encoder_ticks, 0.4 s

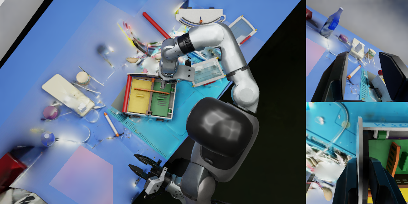R joints -108 -54 104 4 -36 -57 35, 242 -116 82, -5 0 -100, -43 90 2, 11. L joints 33 46 -33 -25 -39 -59 18, 179 191 138, 100 5 6, 1 -87 49, 37. Camera 130 154 1206, 10 -15 -98, -84 -55 0
819,1436,3234,2088,1639,1398,2451,11,2423,2574,1673,1758,1602,1373,2254,37

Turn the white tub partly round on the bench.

817,1437,3223,2126,1578,1362,2395,0,2423,2574,1673,1758,1602,1373,2254,38
